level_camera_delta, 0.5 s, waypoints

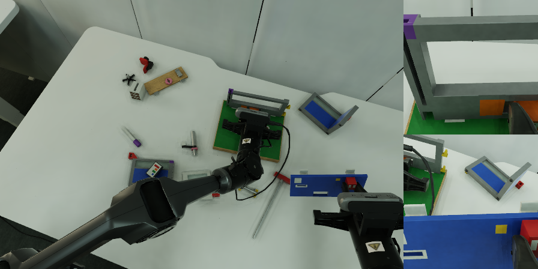R 299 523 106, 17 50 85, 97 -24 -5, 16. L 152 688 369, 21 35 91, 97 0 -23, 27. Camera 733, 0 92 40, 100 0 0

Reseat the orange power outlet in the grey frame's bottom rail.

R500500500500500500484 L492499502501498500473
